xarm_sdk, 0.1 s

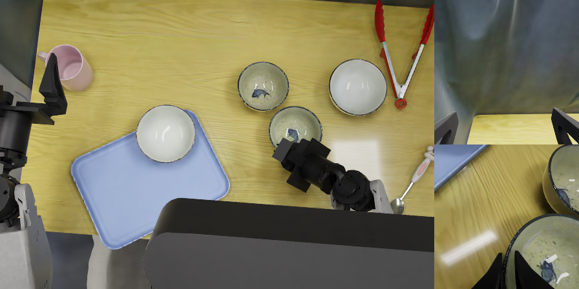R 328 -69 54, 43 59 -68, 88 -43 19, 12. L 383 365 365, 100 0 -7, 0 -100 0, 89. Camera 160 55 1006, 18 1 -98, 7 -100 0
right.set_servo_cartesian([328.2, -69.5, 54.5, 164.6, -45.0, 74.9])
right.set_gripper_position(113)
left.set_servo_cartesian([383.3, 365.5, 364.5, -177.5, -86.1, -2.7])
left.set_gripper_position(838)

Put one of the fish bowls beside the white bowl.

right.set_servo_cartesian([329.5, -69.9, 62.5, 164.4, -44.6, 75.0])
right.set_gripper_position(0)
left.set_servo_cartesian([383.3, 365.6, 364.4, -177.9, -86.2, -2.4])
